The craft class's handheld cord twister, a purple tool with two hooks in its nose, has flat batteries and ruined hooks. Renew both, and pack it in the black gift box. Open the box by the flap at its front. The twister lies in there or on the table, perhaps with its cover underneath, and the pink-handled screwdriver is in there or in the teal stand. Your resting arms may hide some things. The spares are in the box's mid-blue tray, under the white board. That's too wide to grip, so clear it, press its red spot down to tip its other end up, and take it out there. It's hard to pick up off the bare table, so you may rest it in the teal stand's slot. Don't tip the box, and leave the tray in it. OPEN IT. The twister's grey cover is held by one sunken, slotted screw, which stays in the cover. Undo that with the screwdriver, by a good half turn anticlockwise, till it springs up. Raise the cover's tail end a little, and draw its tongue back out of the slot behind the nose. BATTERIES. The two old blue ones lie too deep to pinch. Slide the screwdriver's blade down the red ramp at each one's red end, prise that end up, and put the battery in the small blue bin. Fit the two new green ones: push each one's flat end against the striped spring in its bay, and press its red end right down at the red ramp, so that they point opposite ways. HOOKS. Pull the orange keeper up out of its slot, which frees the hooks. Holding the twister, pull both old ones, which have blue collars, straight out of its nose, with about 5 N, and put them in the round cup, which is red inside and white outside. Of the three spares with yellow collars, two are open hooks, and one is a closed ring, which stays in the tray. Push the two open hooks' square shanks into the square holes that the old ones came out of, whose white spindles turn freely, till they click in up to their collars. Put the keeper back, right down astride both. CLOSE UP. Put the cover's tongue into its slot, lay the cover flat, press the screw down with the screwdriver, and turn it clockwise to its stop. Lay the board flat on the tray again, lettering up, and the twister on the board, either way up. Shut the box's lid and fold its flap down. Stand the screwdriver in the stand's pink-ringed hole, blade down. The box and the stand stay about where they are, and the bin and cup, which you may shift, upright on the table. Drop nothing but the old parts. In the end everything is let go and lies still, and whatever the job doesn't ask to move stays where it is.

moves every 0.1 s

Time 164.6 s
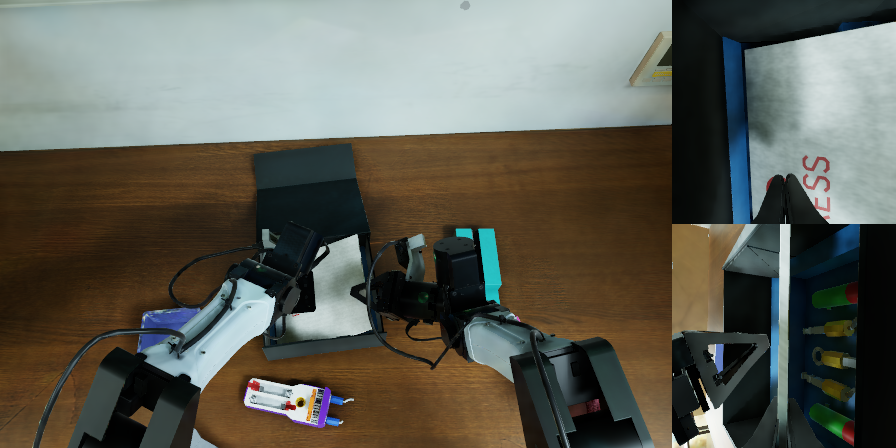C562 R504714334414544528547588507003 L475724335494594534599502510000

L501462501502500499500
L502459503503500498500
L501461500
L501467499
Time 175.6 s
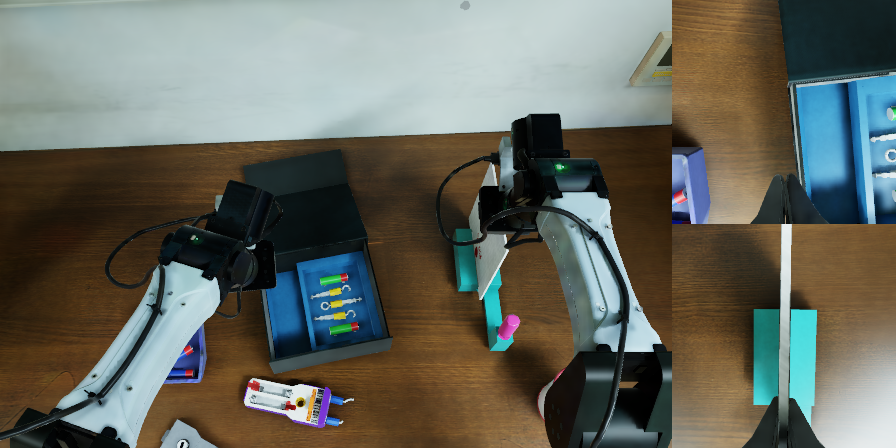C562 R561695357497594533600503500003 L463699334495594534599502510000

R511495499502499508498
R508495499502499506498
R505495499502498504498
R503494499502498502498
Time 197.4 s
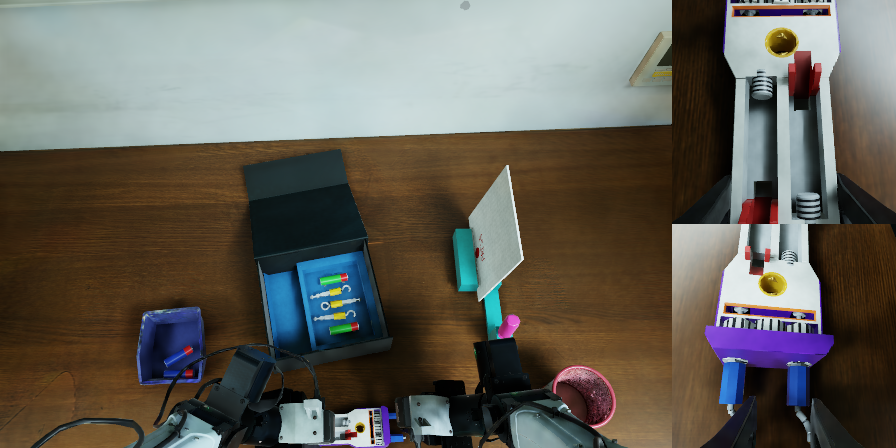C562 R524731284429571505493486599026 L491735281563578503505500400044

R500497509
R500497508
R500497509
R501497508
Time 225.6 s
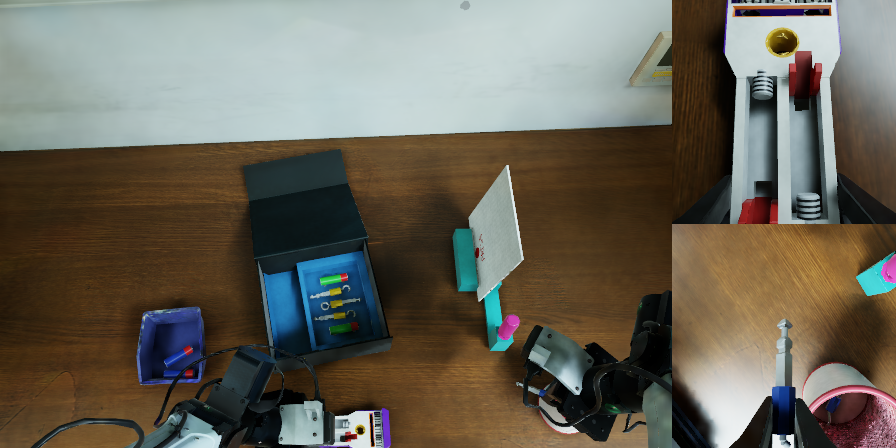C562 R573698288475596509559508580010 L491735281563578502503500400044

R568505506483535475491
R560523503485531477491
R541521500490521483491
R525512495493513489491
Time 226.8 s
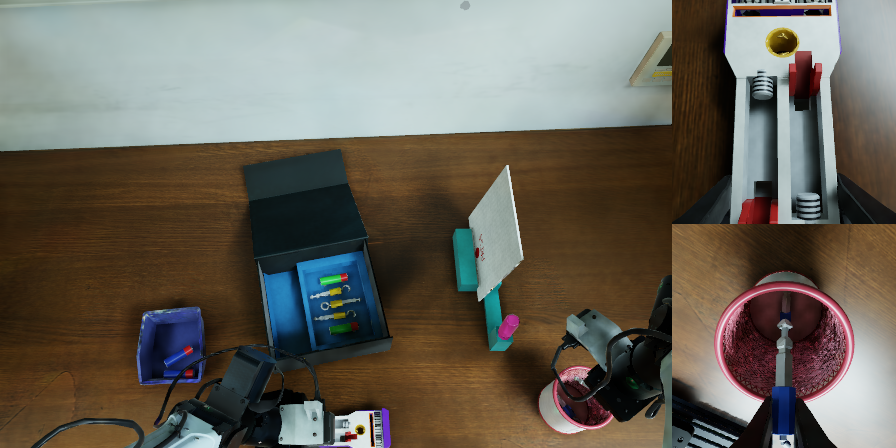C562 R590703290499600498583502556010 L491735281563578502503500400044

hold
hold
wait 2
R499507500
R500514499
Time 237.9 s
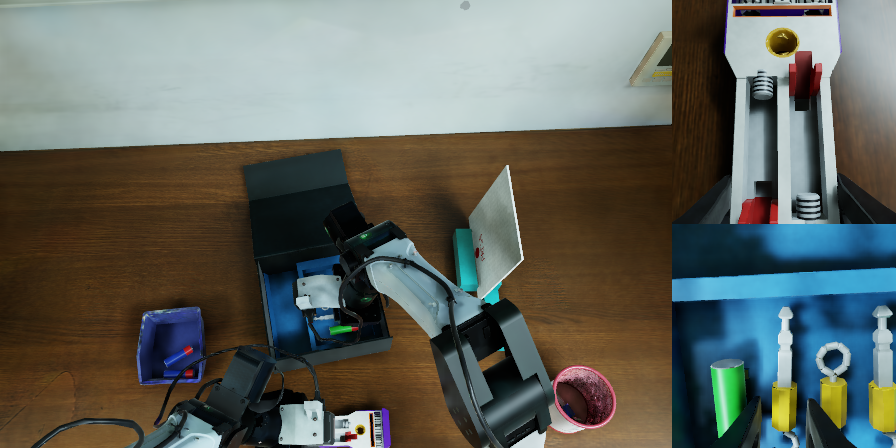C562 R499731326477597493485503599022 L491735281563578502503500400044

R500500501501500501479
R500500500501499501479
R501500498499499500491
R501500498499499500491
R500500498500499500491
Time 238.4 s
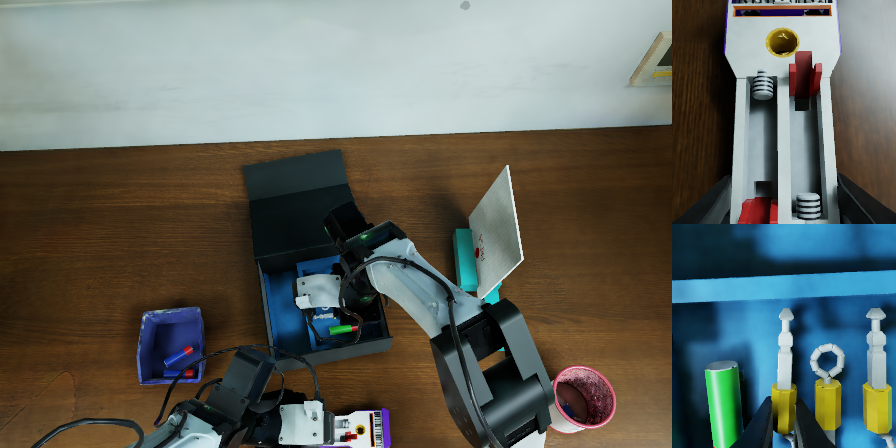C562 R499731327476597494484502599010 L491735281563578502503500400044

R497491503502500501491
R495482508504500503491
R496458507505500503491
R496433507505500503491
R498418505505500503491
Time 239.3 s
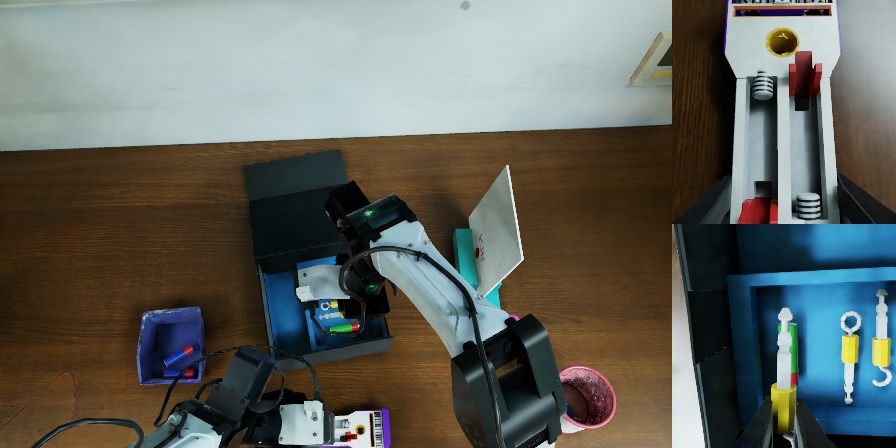C562 R503713321481597485484512598010 L491735281563578502503500400044

R518460479499502503491
R516466483499502503491
R517475480498502503491
R519483476496503502491
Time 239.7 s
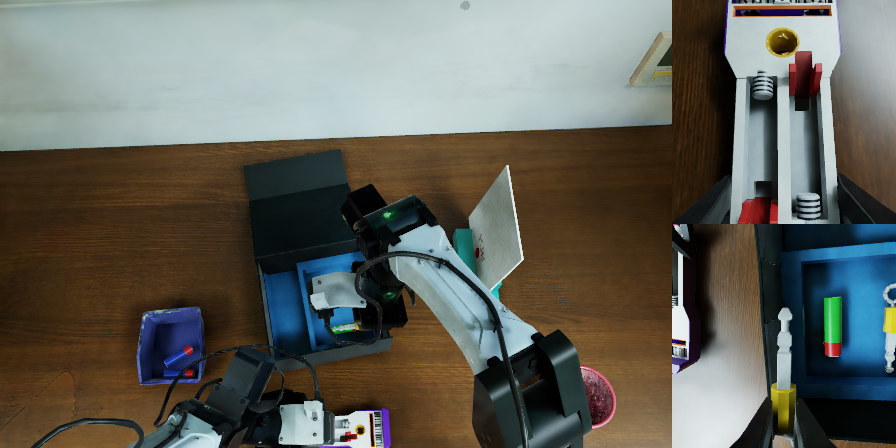C562 R509709313483596479486519597010 L491735281563578502503500400044

R524485468494503501491
R517482478497502503491
R515488480497502503491
R516496478497502504491
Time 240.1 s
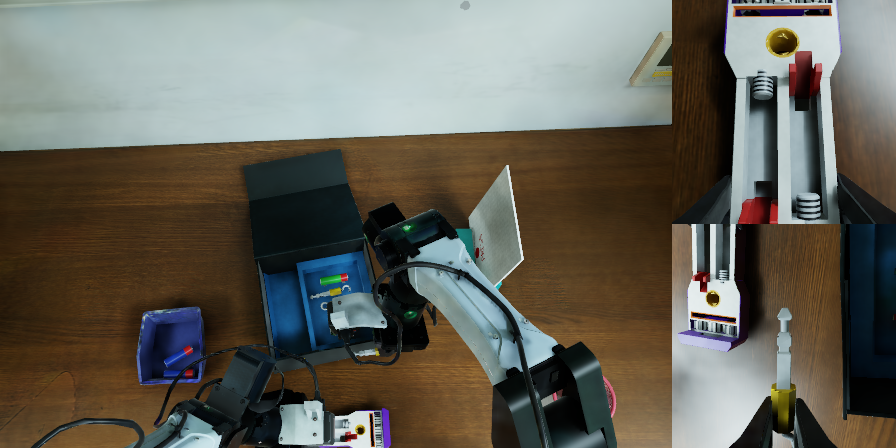C562 R517710303484594470489529595010 L491735281563578502503500400044

R520504473495503503491
R515500482498503503491
R513500484499503504491
R514502482498503505491
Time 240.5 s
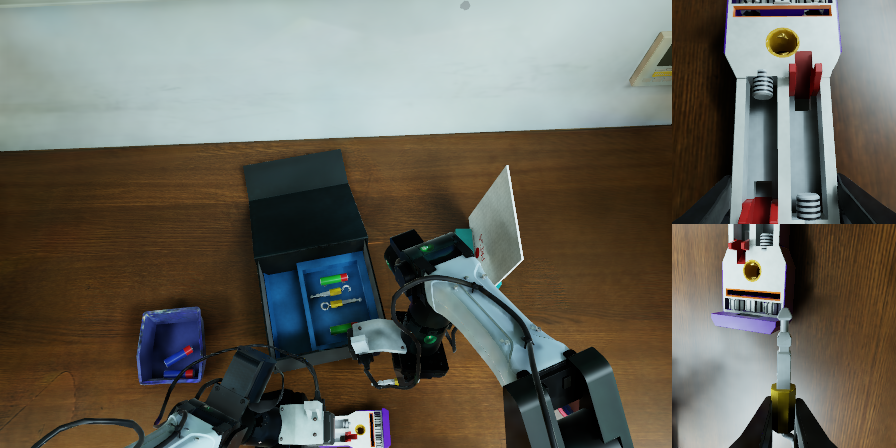C562 R524715294485591460492539592010 L491735281563578502503500400044

R518505478497503505491
R513501485499502504491
R512502486499502505491
R513505484499502505491
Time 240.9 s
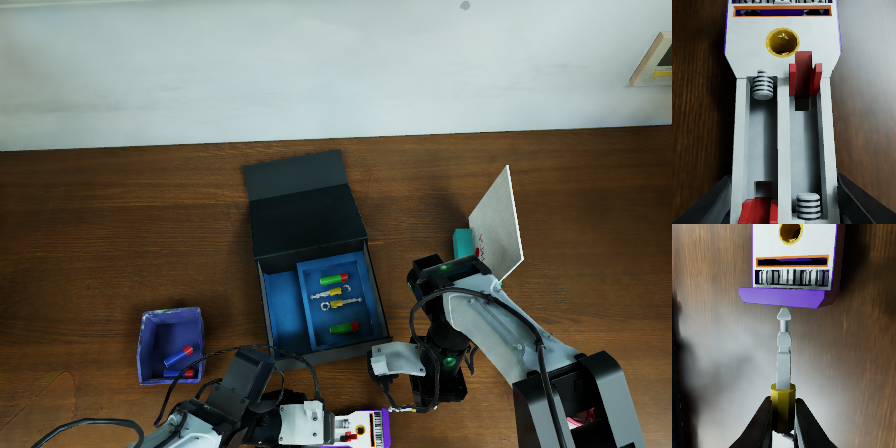C562 R530720285483587453494547588010 L491735281563578502503500400044

R517509479497503505491
R512505487499502504491
R507507493501502504491
R503511499503501504491
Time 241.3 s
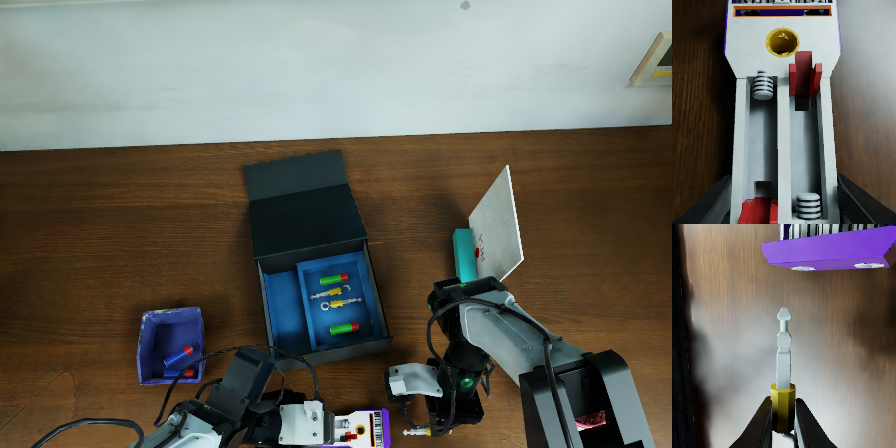C562 R535726278481583448496552585010 L491735281563578502503500400044

R502512498502501504491
R501511499501501503491
R501508500501502503491
R497508502
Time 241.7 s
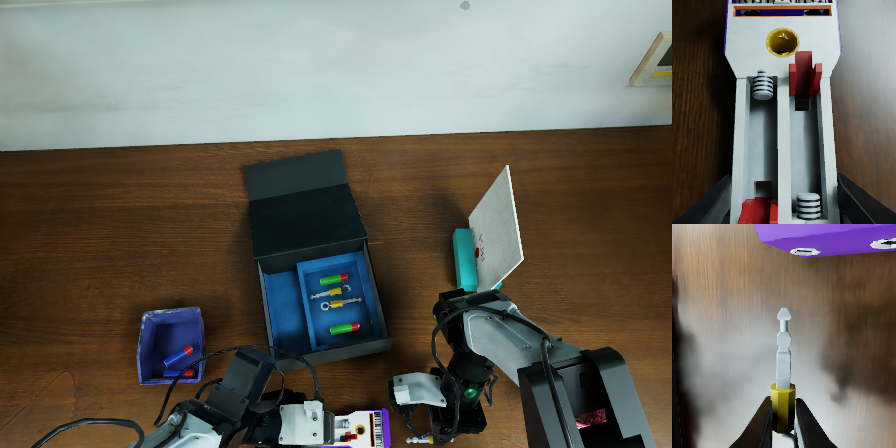C562 R536730276479583448495552585010 L491735281563578502503500400044

R494506504
R492505505
R492505504
R491505504
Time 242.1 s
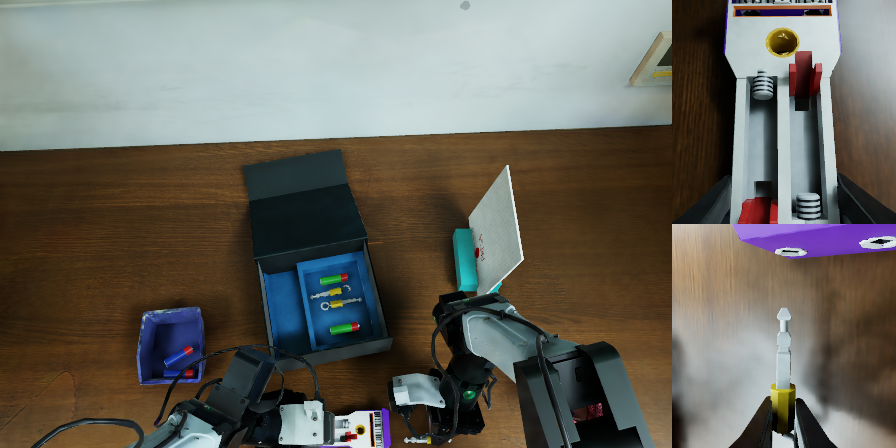C562 R536733276478583449495551586010 L491735281563578502503500400044

R490505503
R491503503
R493500503
R494499504
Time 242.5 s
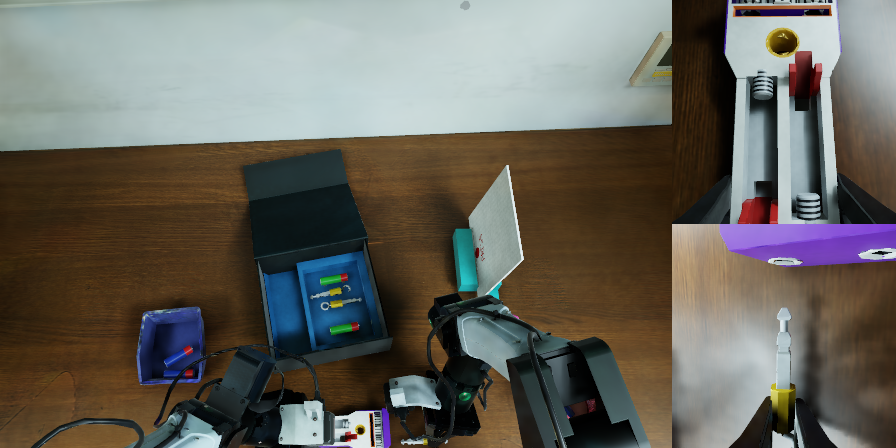C562 R535734276478583449495552586010 L491735281563578502503500400044

R494499504
R495499504
R495498504
R496498504
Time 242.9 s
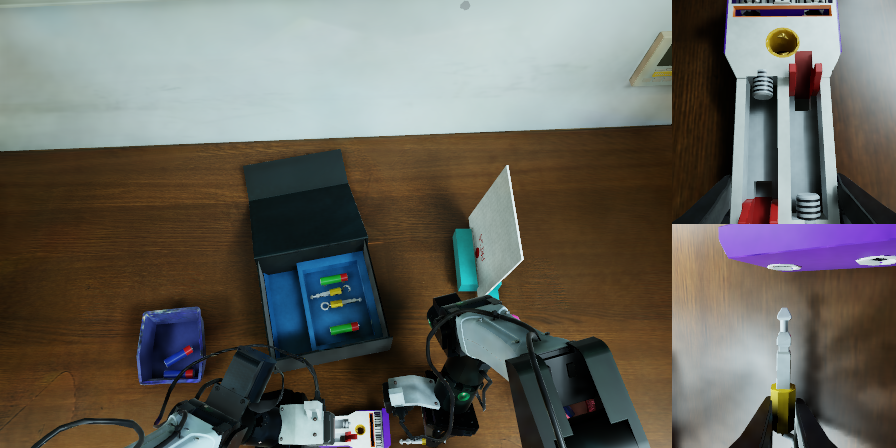C562 R534734276478583449496552585010 L491735281563578502503500400044

R497499504
R498499504
R498499504
R499499504
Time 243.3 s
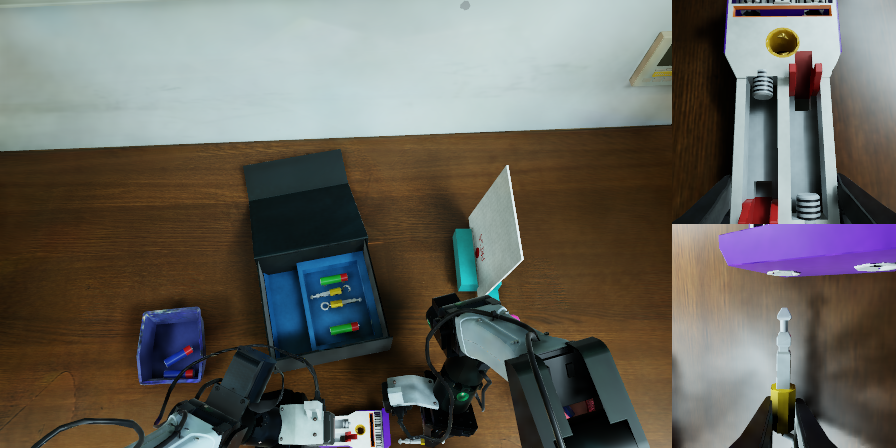C562 R534734276477583449496552585010 L491735281563578502503500400044

R499499504
R499499504
R499499503
R500499502
hold
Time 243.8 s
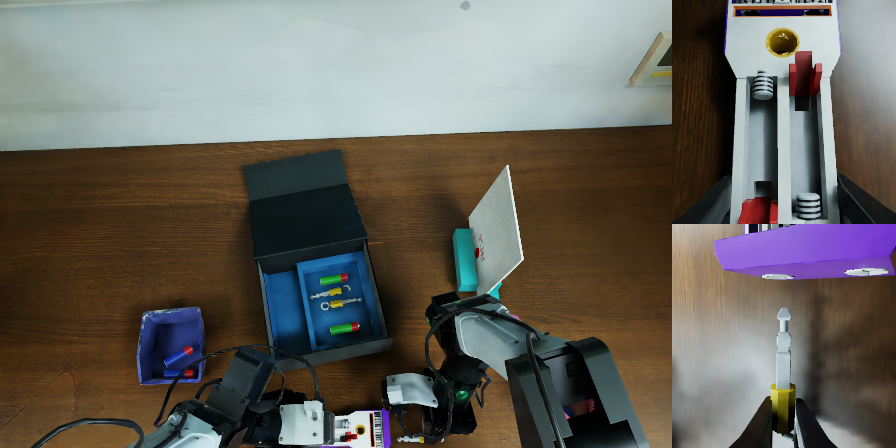C562 R533734277477583449496551586010 L491735281563578502503500400044

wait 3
R497499500
R495498499500500499491
R492498498500500498491
R493498498
R496498499
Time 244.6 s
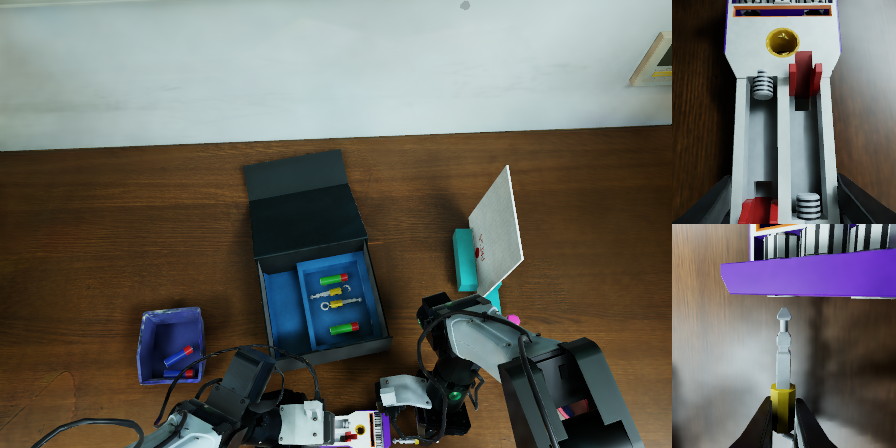C562 R531734276479583449496551586010 L491735281563578502503500400044

R498498501
R499498501
R499498501
R499498500
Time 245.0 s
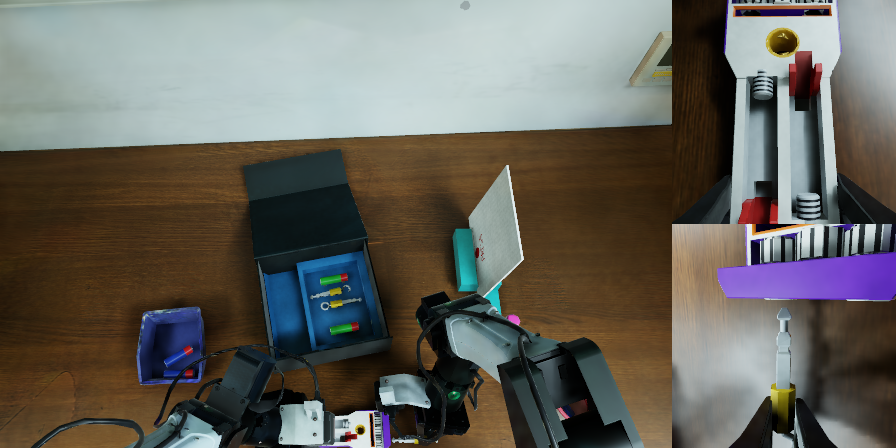C562 R531733276479583449497551586010 L491735281563578502503500400044

hold
hold
hold
hold
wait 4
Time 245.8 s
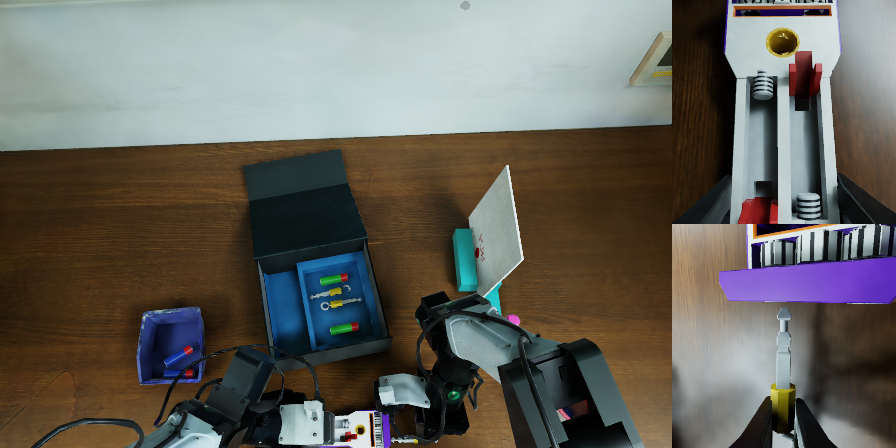C562 R531733277478584450497551586010 L491735281563578502503500400044

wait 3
R497499500
R494499500
R494499500
R496499500
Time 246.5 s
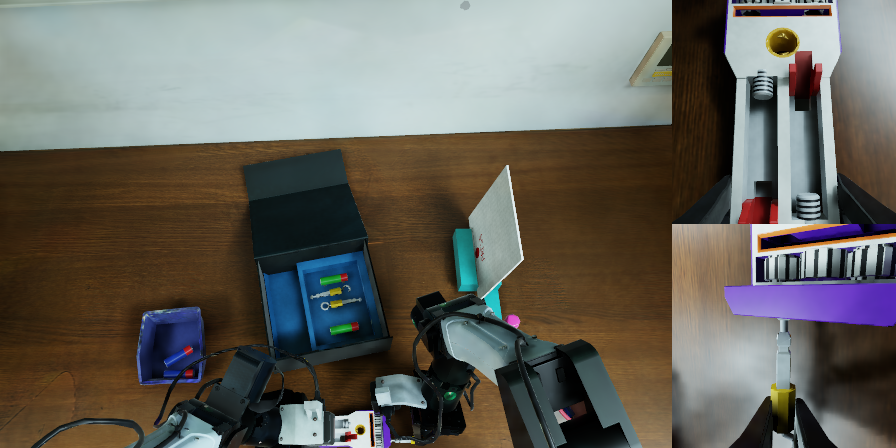C562 R530733276479584450496551586010 L491735281563578502503500400044

R498499500
R498499501
hold
hold
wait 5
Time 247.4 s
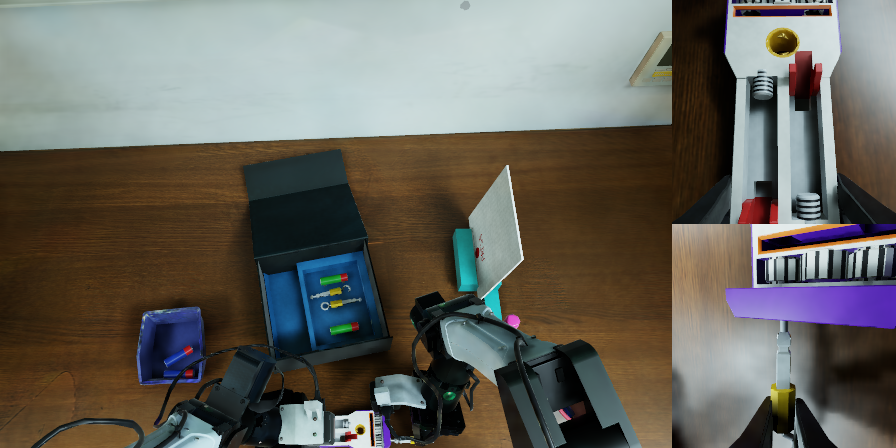C562 R530733276479584449497551586010 L491735281563578502504500400044

hold
R493500502500501502491
R488499503500501503491 L501500500
R485499503500501504491
R483499503500502505491
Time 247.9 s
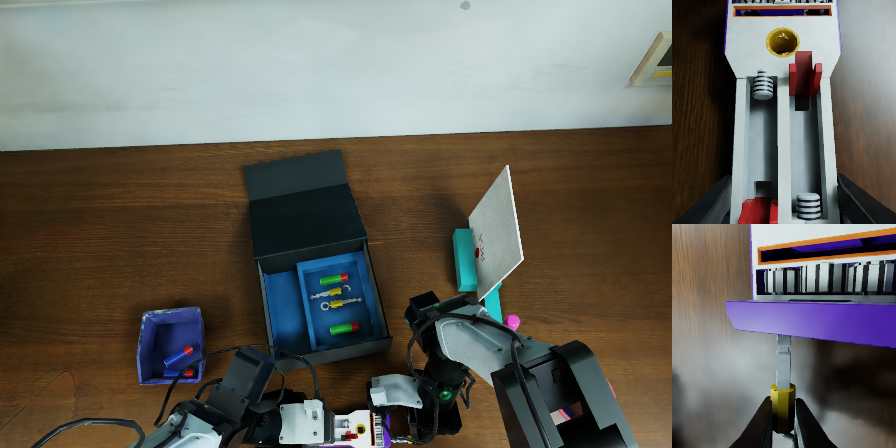C562 R528733277481584450497550586010 L491735281563578503504500400044

R482499502499502505491
R482499502499503505491
R481499502499503506491
R478499502499503507491
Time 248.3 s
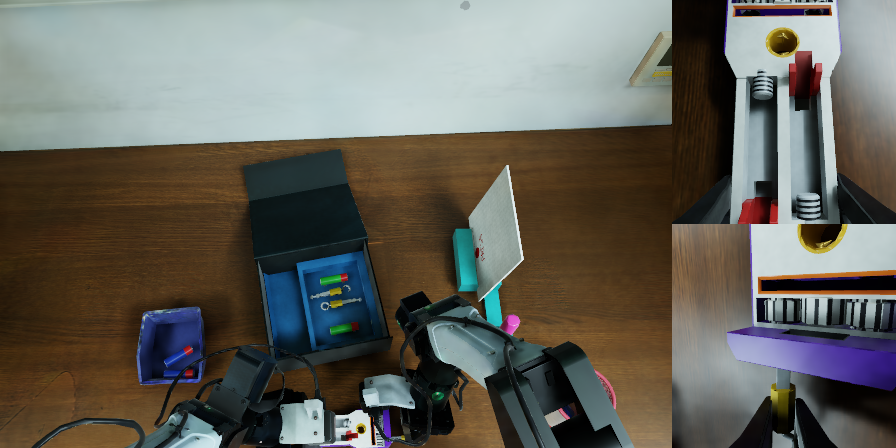C562 R526733277481585451496550587010 L491735281563578503505500400044

R478499502499503507491
R477498502498503508491
R476497502498503509491
R478497503498503509491
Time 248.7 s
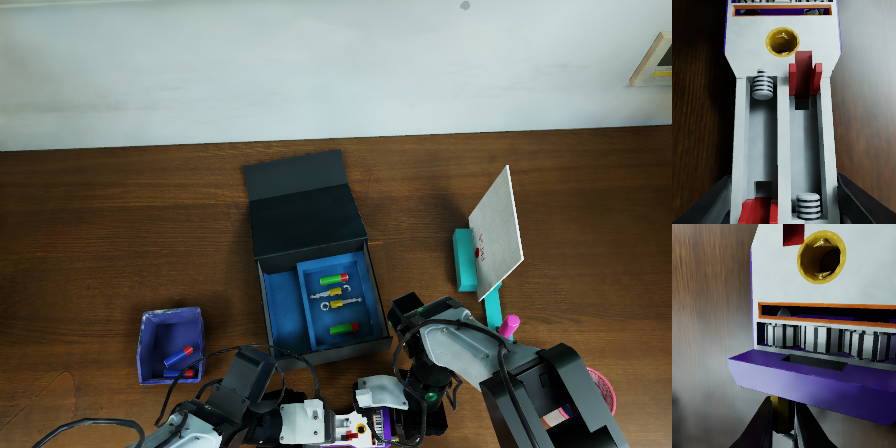C562 R524733277481585451496549587010 L491735281563578503505499400044

R477497504498504510491 L500501500
R475497504498504511491
R476497504498503511491
R480497503497503510491
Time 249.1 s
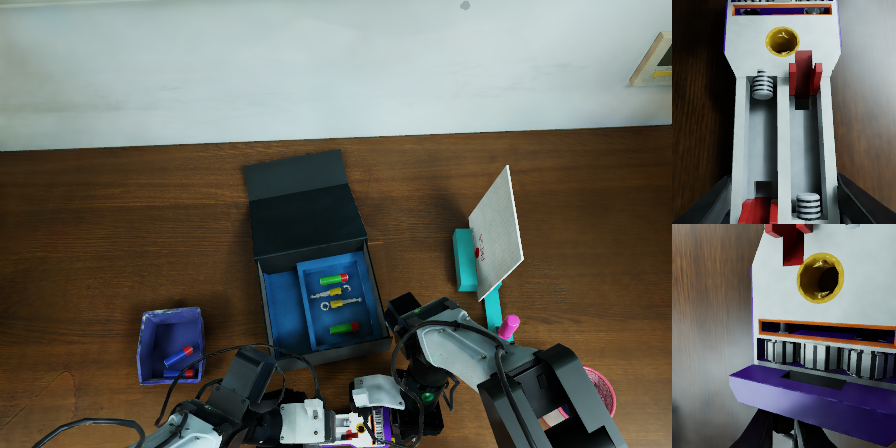C562 R522733277480585452496548587010 L491735281563578503505499400044

R486498502497503507491
R489498501497503506491
R491499501497502505491
R494500501497502503491 L499500499
R496500500497502502491
R499501499496502501491
R500501499496502501491
R500502499497501501491
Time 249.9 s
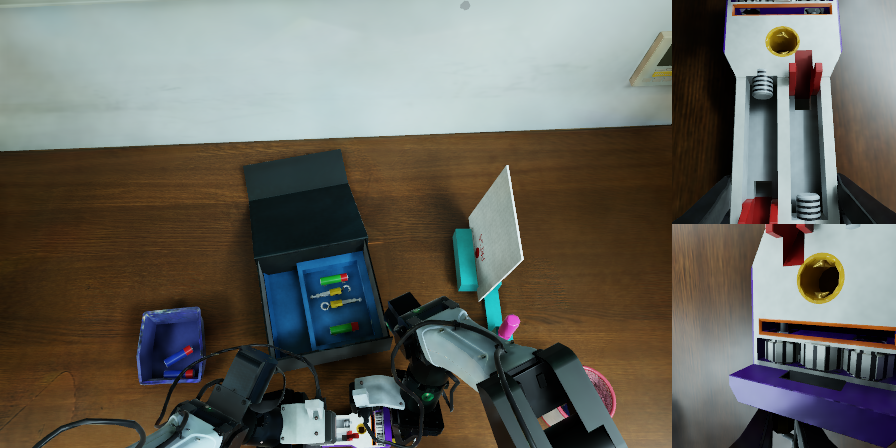C562 R522733276480585451496549587010 L491735281563578503505499400044

R499502500497501501491
R499502500497502501491
R499502500497502501491
R499502500498502501491
R498502500
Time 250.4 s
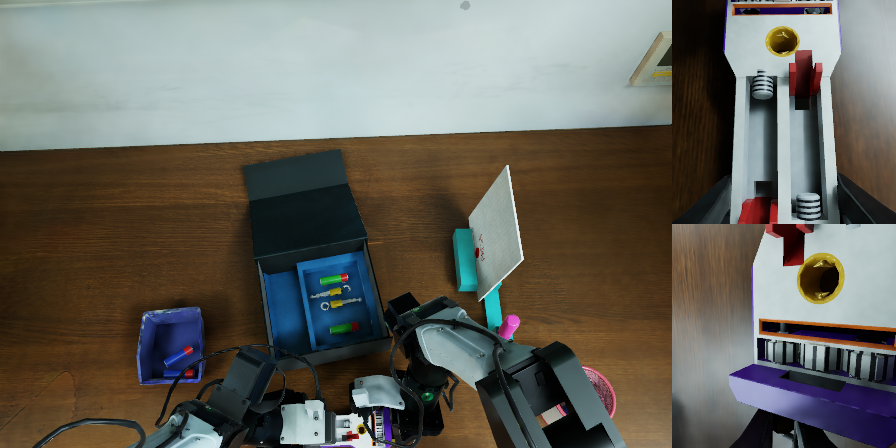C562 R522733276480584450496550586010 L491735281563578503504500400044

R499502500
hold
hold
hold
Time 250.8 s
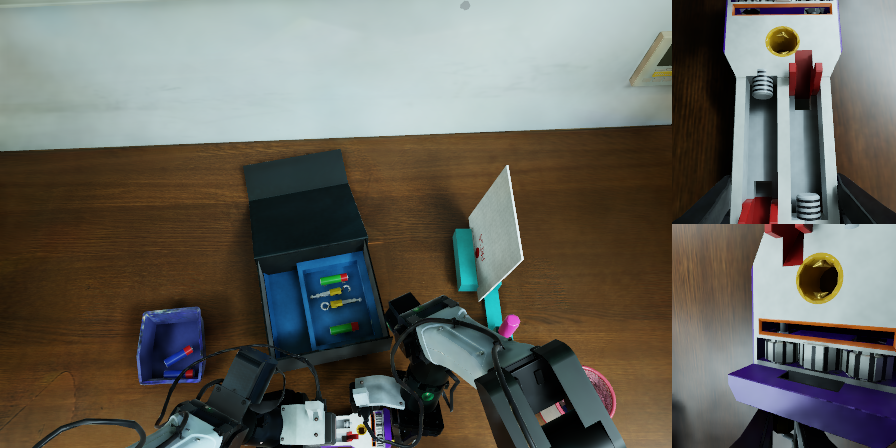C562 R522733276480584449497551586010 L491735281563578503503501400044

hold
hold
R500500500500500500515
R500500500500500500515
R500500500500499500512
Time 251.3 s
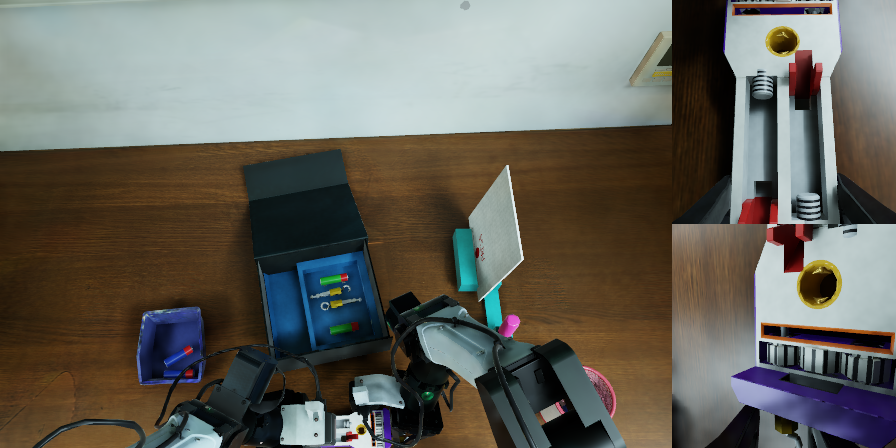C562 R521732276478583449497552585023 L491735281563578503503501400044

R502502499
R502502499
R502502499
R502479501
R502457502
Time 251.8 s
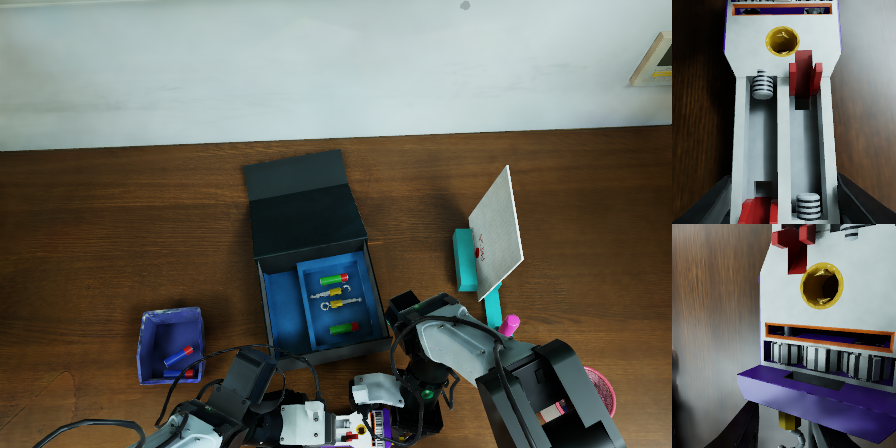C562 R521729276478582447498554584024 L491735281563578503503501400044

R495449520506498500500
R488450538513496502500
R485458548516494502500
R487463548516493500500
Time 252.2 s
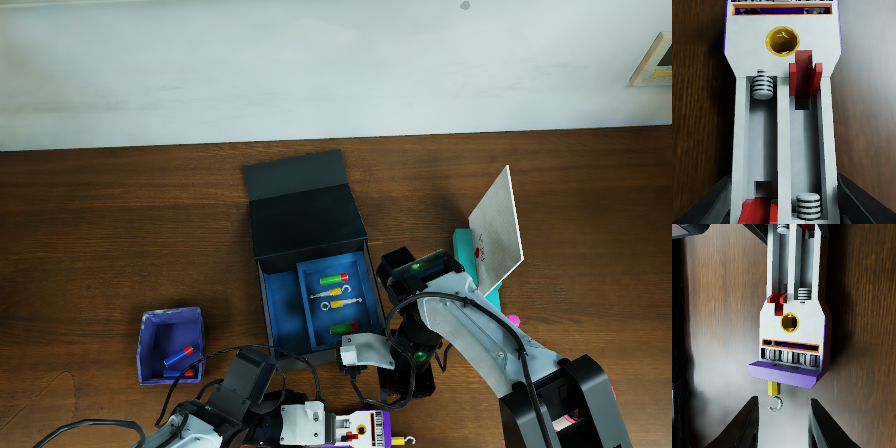C562 R516714287474586455495545589024 L491735281563578503503501400044

R491474541513493498500
R494483535510493495500
R497489528507494494500
R496500529508494494500
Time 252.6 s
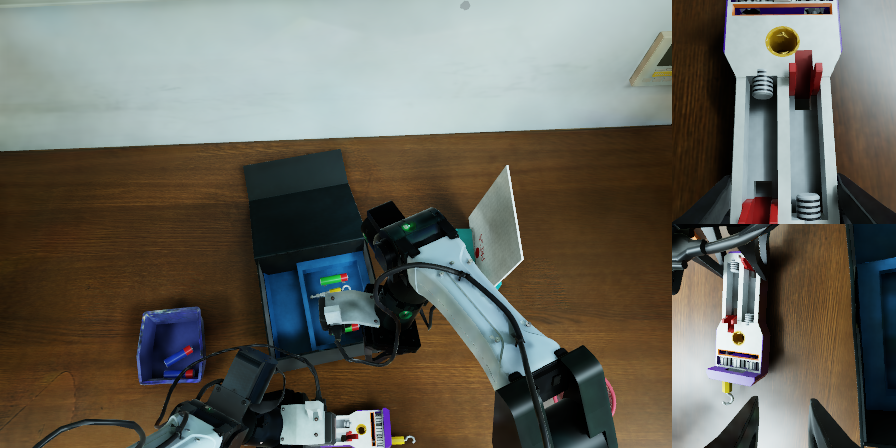C562 R509704304472590467490531595024 L491735281563578503504501400044

R495509532509494495500
R495517533510494494500
R499515522507494494500
R499514523507495494500
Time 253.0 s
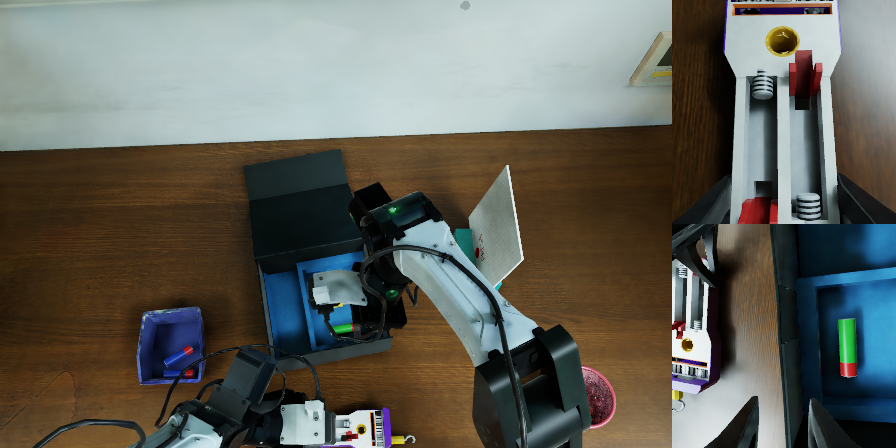C562 R506707313473592473487524596024 L491735281563578503504500400044

R496514529509495495500
R493517536511495495500
R498515523507495494500
R498515523507495494500
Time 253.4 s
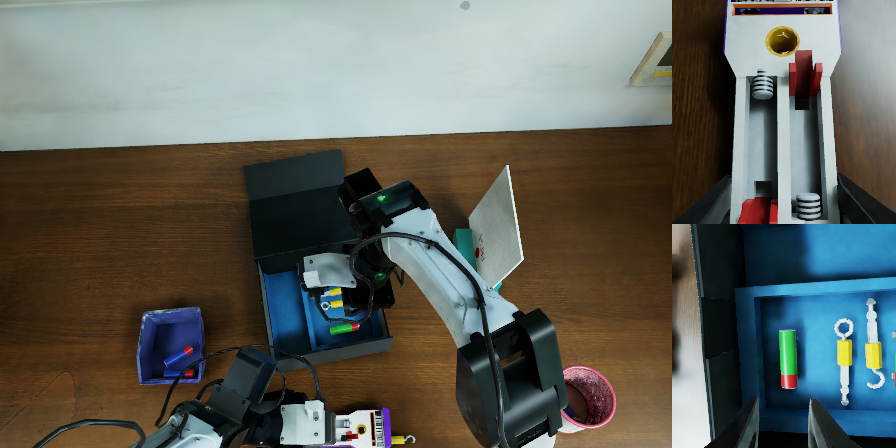C562 R502711324472594481484515598024 L491735281563578503504500400044

R495515528509495495500
R494517531510496495500
R497516523507496494500
R500518517506497494500
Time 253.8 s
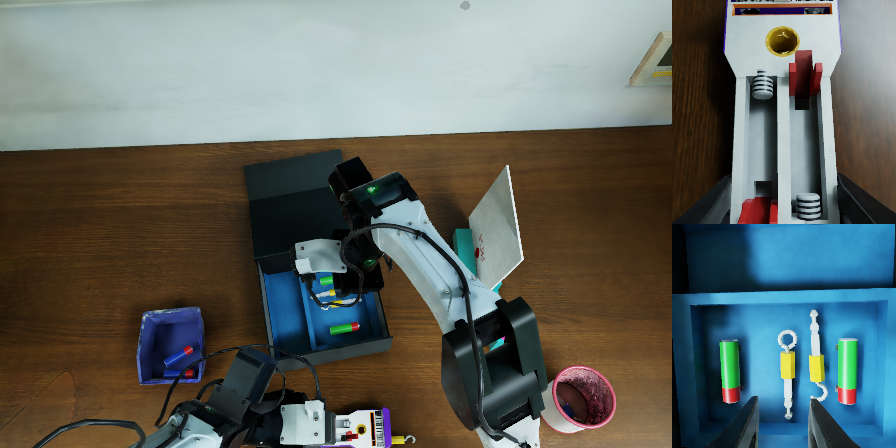C562 R498715333471595488482507598024 L491735281563578503504500400044

R501518513505497494500
R502518510504497494500
R503518508503498493500
R503515506503498494500
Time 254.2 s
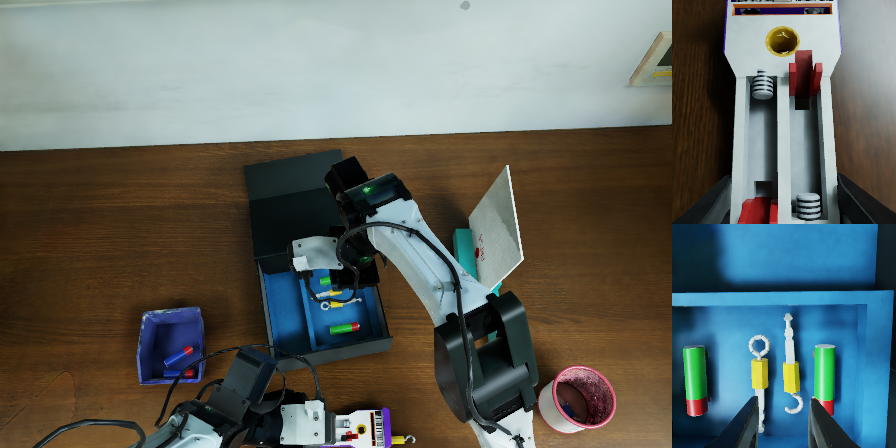C562 R497719337472595491481504598024 L491735281563578503504500400044

R504514503502498494500
R505513501502498494500
R506515499501498494500
R506517498501499494500
